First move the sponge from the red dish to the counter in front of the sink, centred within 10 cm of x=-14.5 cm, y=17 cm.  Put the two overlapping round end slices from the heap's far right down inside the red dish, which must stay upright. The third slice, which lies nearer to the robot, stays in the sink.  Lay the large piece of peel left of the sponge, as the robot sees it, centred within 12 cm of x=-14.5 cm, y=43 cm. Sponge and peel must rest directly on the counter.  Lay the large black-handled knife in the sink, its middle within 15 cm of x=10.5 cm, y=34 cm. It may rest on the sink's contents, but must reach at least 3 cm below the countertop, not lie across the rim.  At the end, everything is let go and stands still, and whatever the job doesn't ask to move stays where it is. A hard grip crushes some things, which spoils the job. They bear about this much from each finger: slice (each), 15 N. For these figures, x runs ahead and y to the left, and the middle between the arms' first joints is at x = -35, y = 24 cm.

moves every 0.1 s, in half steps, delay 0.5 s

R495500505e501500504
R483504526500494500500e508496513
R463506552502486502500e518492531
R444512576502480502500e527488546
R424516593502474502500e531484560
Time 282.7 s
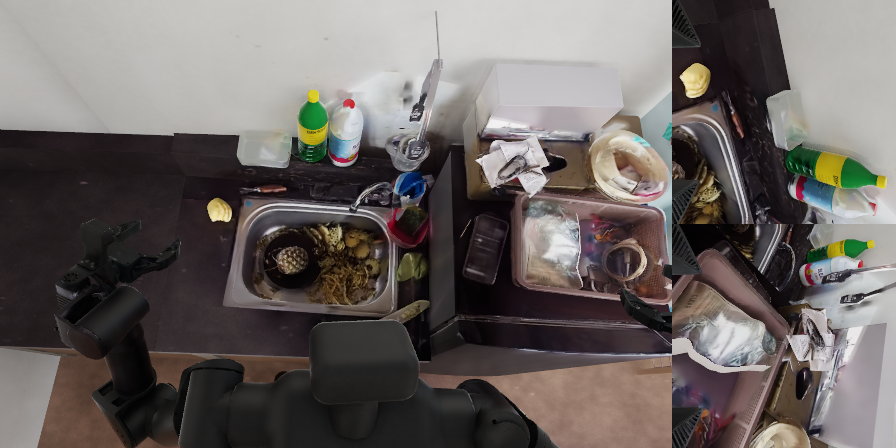C568 R645706306463559572590502544103e626702201 L401738341536557574591496459104e403751242

R400520606501470504500e535480575
R379524614501470506500e534476587
R357530615499468508500e530472598
R339536611495468509500e527466610
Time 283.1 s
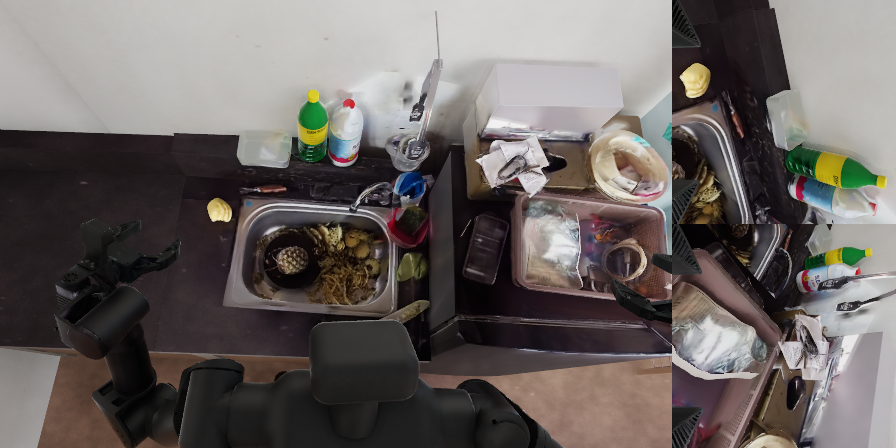C568 R636707318455558568585502553103e630700208 L401738341536557574591496459104e403751242

R326544601493470509500e517462619
R316552588491472509500e507458624
R314564571485476508500e494456626
R318582556479482505500e482454629
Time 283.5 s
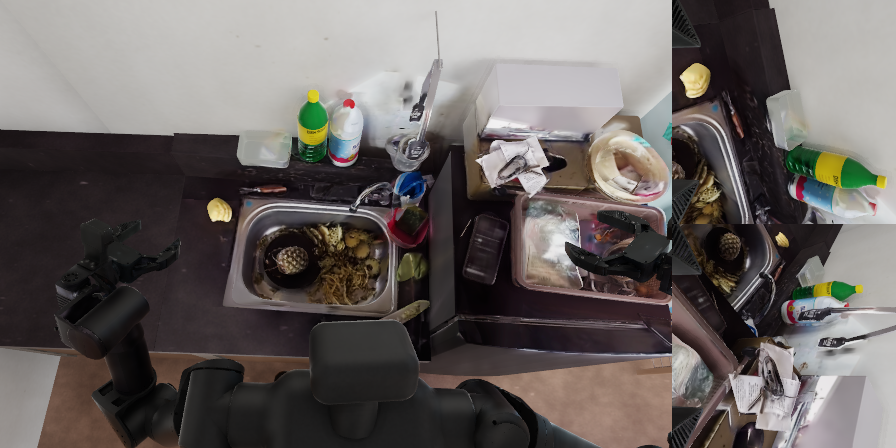C568 R614711339441555559573505568103e635696223 L401738341536557574591496459104e403751242

R330596541478488501500e468452625
R349604530476494495500e457450620
R371614520475502489500e445452614
R396626511476506483500e436454607
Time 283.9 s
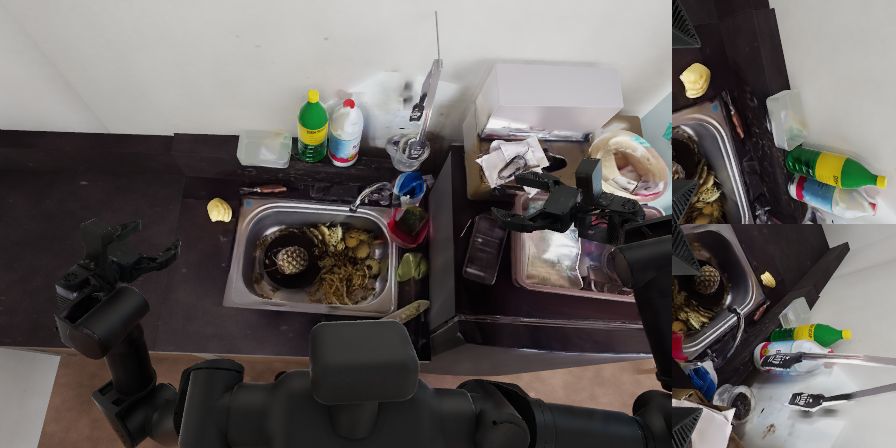C568 R572721359426553542557516580103e636687250 L401738341536557574591496459104e403751242

R425632505477510477500e427456598
R455634502479514471500e423460587
R486628502484516466500e420464577
R512620503489518462500e419466565
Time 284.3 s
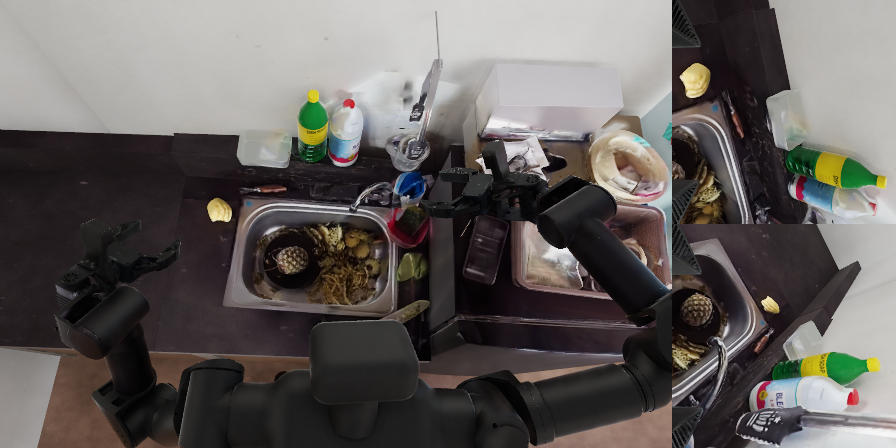C568 R542743366427561532558528577103e627678274 L401738341536557574591496459104e403751242

R532604506493520463500e421470555
R547588508495520463500e426474545
R557570511498516466500e431478536
R557550513502514468500e440482527
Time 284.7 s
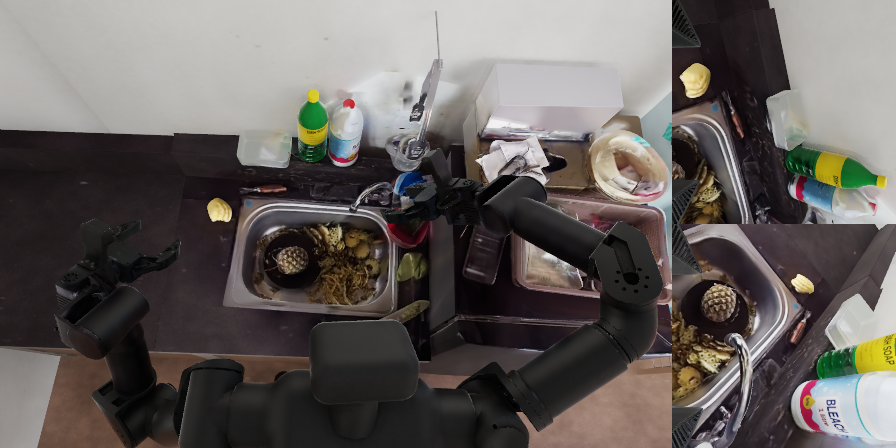C568 R533766367443576530570526567103e614671290 L401738341536557574591496459104e403751242

R555536513503512472500e453486518
R539520511502508480500e466490514
R525510507501504488500e479494507
R509502505e492496503
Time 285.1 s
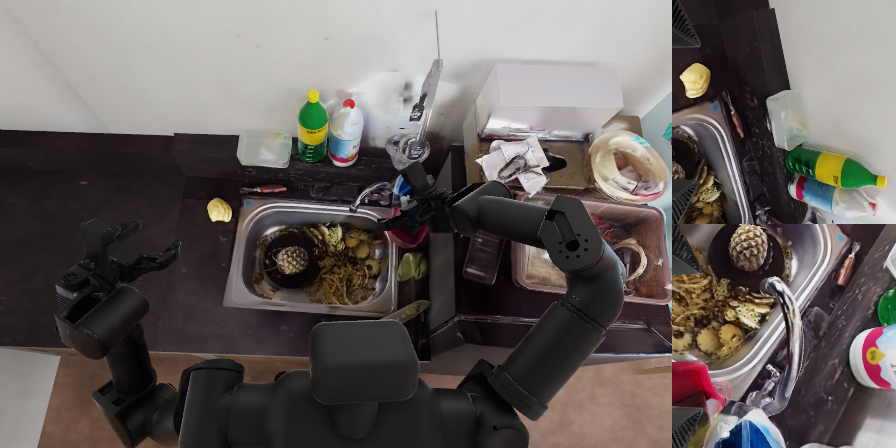C568 R541785369468589533583509555103e599666300 L401738341536557574591496459104e403751242

R504500502
R502498502
hold
hold
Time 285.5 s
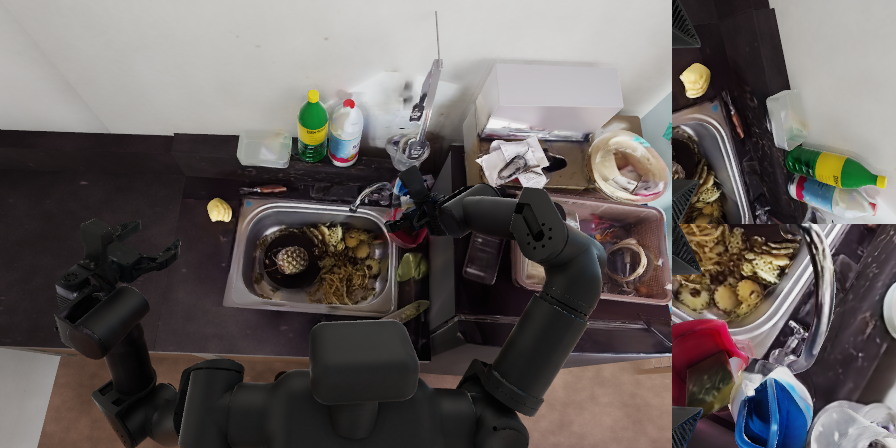C568 R549790371484592536587496549103e592663303 L401738341536557574591496459104e403751242

hold
R502500502500500500477
R502500502500500500477
R500500500500500500481
R500500500500500500491
hold
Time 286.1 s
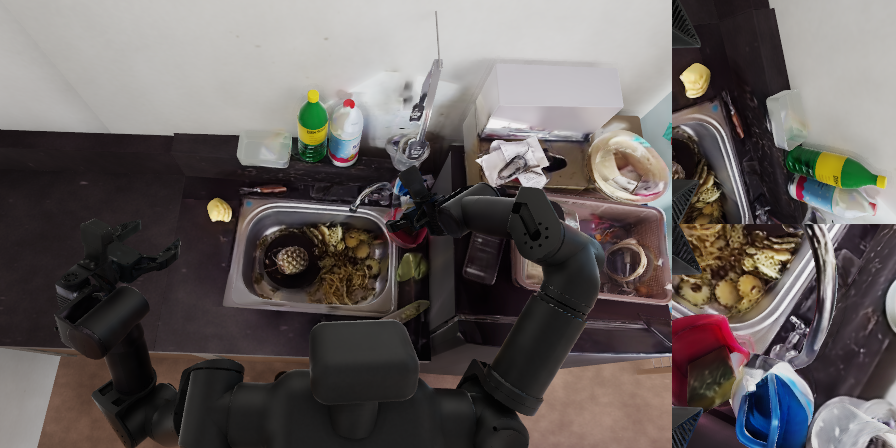C568 R550790371485592536587495549102e591663303 L401738341536557574591496459104e403751242

hold
hold
hold
hold
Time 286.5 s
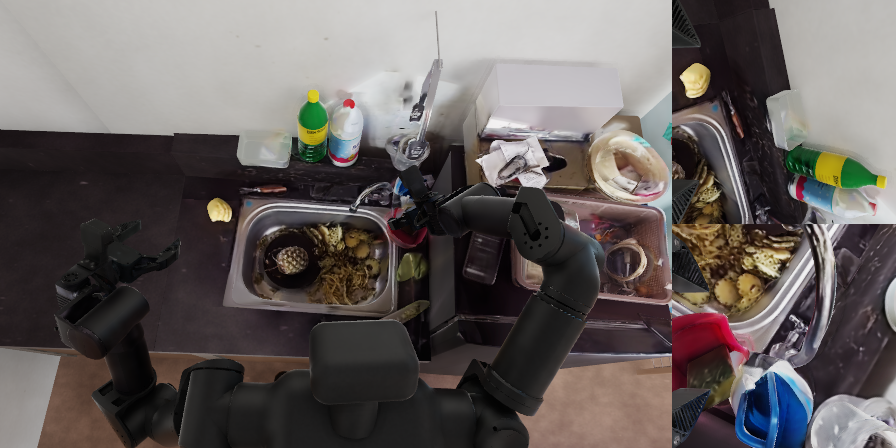C568 R550790371485592536587495549080e591663303 L401738341536557574591496459104e403751242

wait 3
R496504503502504502500e498504502
R486512516507514505500e491512509
R480526528512528503500e479526520
R486540529512540501500e469538526
R499546526514550500500e462546528
R522552515513556496500e460550527
R541556491509558491500e461552523
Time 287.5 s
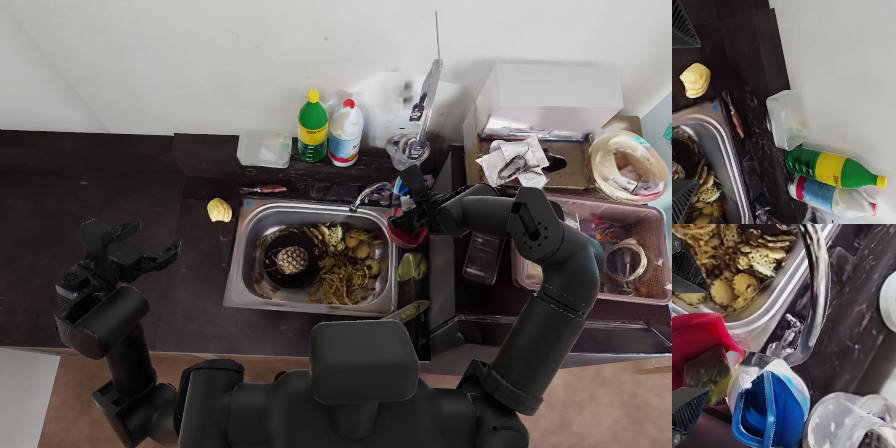C568 R549790374485590541590495544080e589665305 L401738341536557574591496459104e403751242

R553550476505554489500e463548520
R547542466501542488500e472538515
R530526473501524492500e483526508
R508516485500508498500e494512503
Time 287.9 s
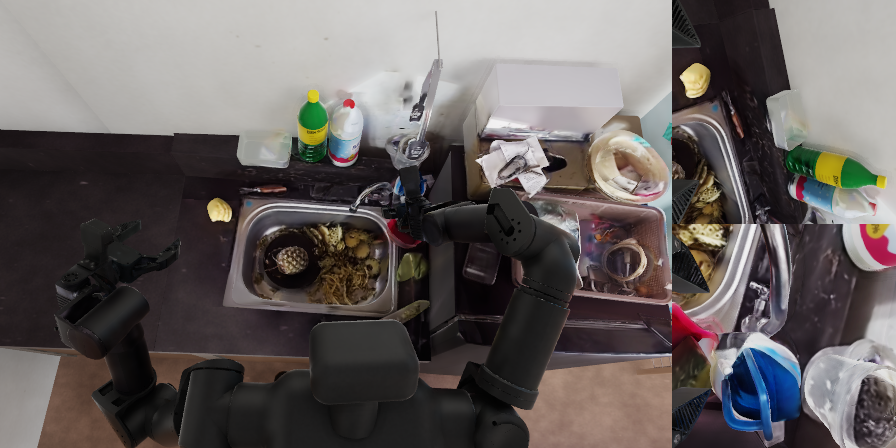C568 R551797381504585553599491507080e583672309 L401738341536557574591496459104e403751242

R501506494
R500504496
R500502496
R500502496
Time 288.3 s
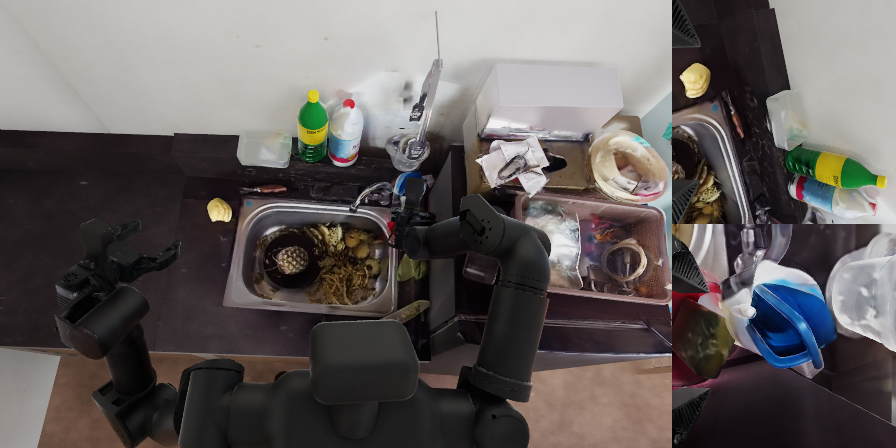C568 R561804377527581551596484475080e577679312 L401738341536557574591496459104e403751242

R500502496
hold
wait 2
R505520511e494518503
R514552532499500496500e483552508
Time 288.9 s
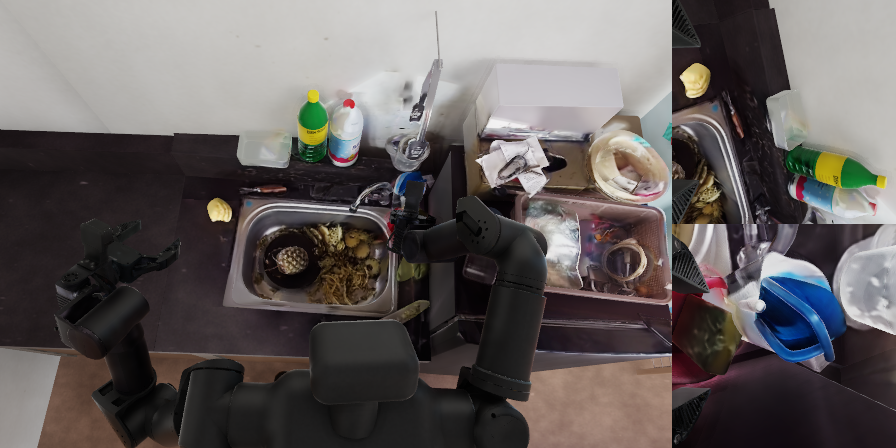C568 R561805377527581551595484475080e576681313 L401738341536557574591496459104e403751242

R516562534e481560508
R508536517e489536505
R502512502
hold
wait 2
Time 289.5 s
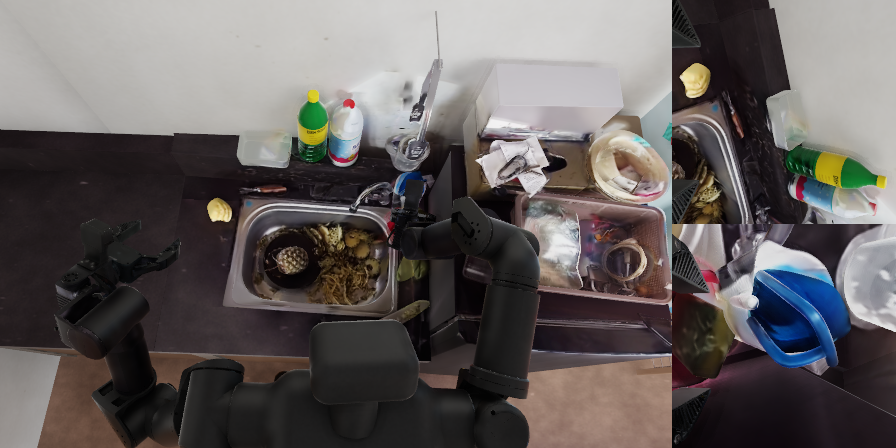C568 R563813382529581551595482475080e575686313 L401738341536557574591496459104e403751242

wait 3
R500500500500500500465 L500500500500500500467
R500500500500500500465 L500500500500500500467
R500500500500500500473 L500500500500500500472
R500500500500500500483 L500500500500500500487
R500500500500500500484
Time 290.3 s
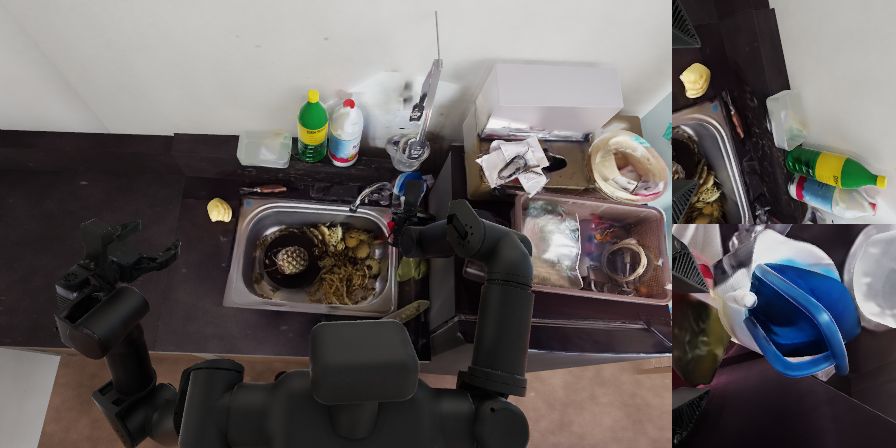C568 R564814382529581551595482475080e574689314 L401738341536557574591496459104e403751242

R500500500500500500484
hold
hold
hold
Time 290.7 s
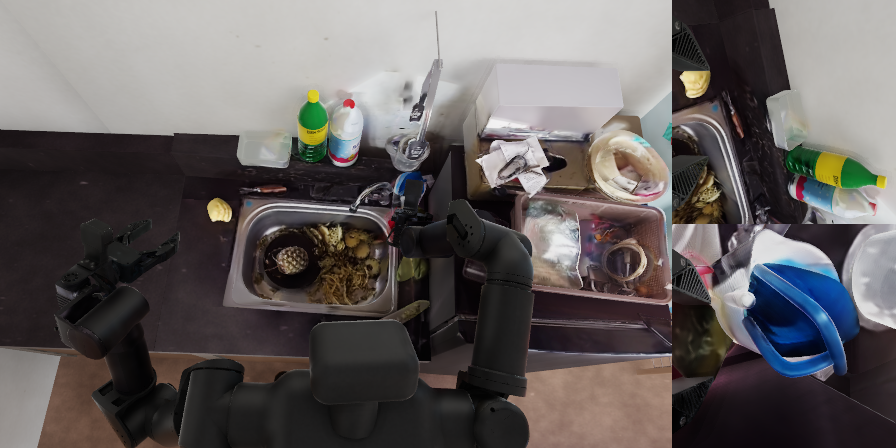C568 R564814382529581551595482475062e574689314 L401738341536557574591496459071e403751242

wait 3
R499498494e504498499
R497488479496502498490e519492496
R492470465495506495490e535484492
R485448462494506497490e548478488
R476426465496504498490e557472483
R475406473502504496490e561472479
R472396480506502497490e557474477
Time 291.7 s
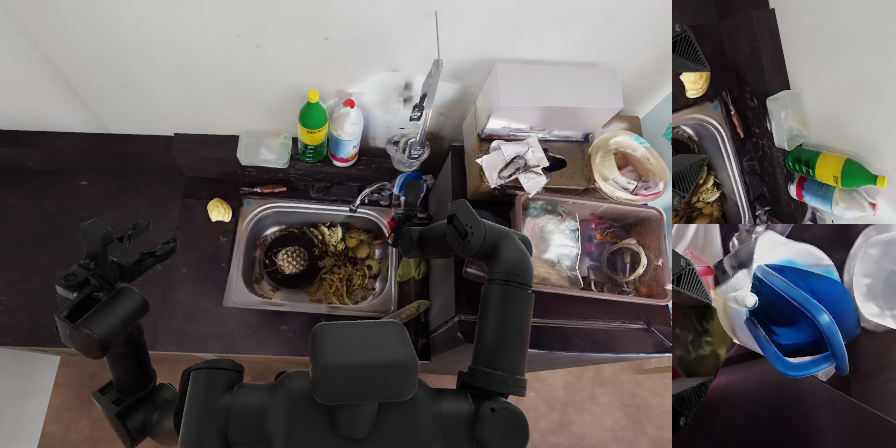C568 R564813380530581550595480475062e576688313 L401738341536557574591496459071e403751242

R477396487508502499490e551476476
R484408496510502499490e541480479
R492438499508502499490e526488487
R496474501e511496493
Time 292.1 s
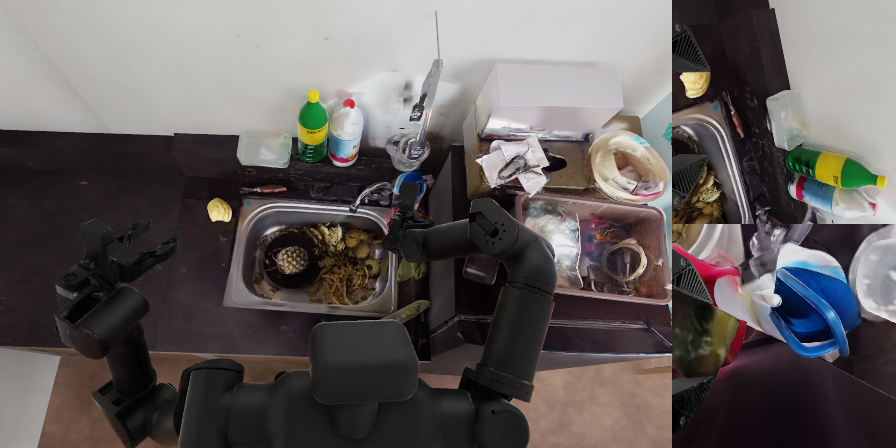C568 R561800372536581546593475472062e586684310 L401738341536557574591496459071e403751242

R498492502
R500496502
R500496502
R500496502
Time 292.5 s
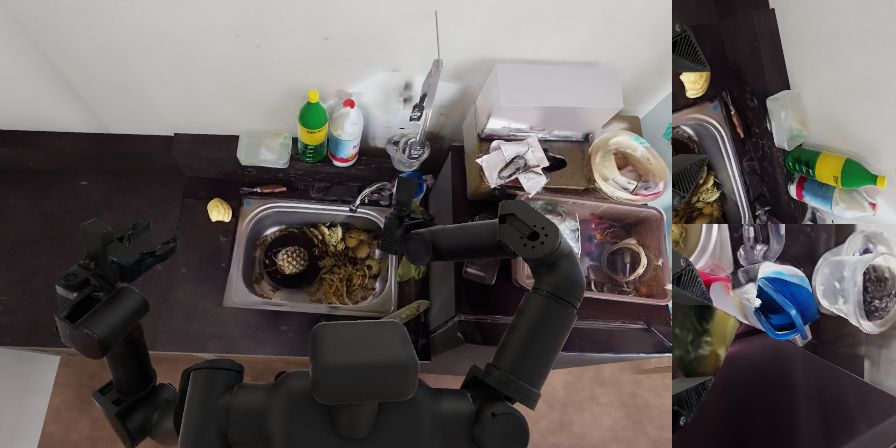C568 R558783369539577550592474469062e594680307 L401738341536557574591496459071e403751242

R502496502
hold
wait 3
R487512488494498503490e498502502
R452548450479494509490e489514507
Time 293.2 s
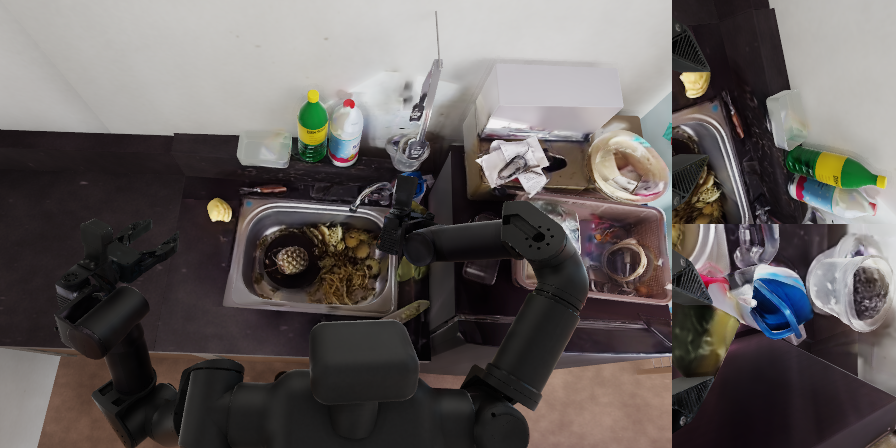C568 R558782369539577550592474469062e595680307 L401738341536557574591496459071e403751242

R408588394459490519490e476528515
R369610339444486527490e465542520
R349602302437484533490e459548519
R344580283433486534490e458552517
R359548289437488533490e460550513
R385522324450492528490e469542508
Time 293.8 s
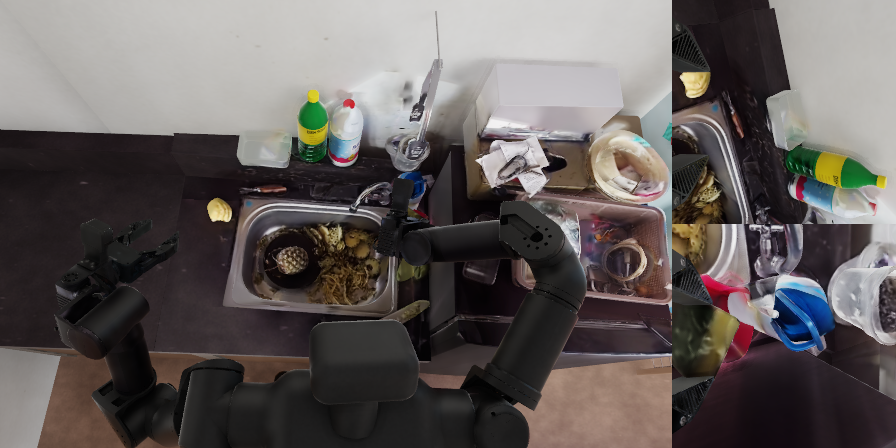C568 R549791359531587539594477475062e592683308 L401738341536557574591496459071e403751242

R429506388470496516490e479528505
R471502454487498506490e490514503
R491500489
R498502498
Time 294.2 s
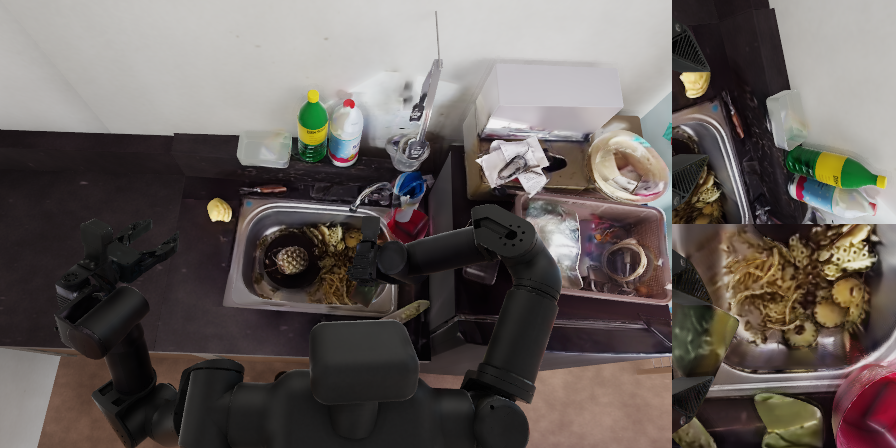C568 R516808312504600492600495492062e585692311 L401738341536557574591496459071e403751242

R499502496
R499502496
R499502496
hold
